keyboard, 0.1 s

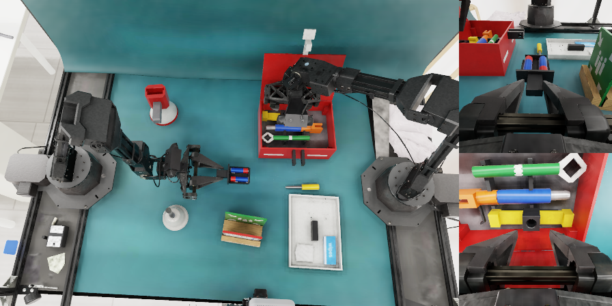R 169 892 468, -1 100 1, -100 -1 5, 45. L -30 918 270, 99 11 -3, -4 0 -100, 21. Camera 988, 0 94 34, 100 0 0

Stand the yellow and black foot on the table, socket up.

L> x16
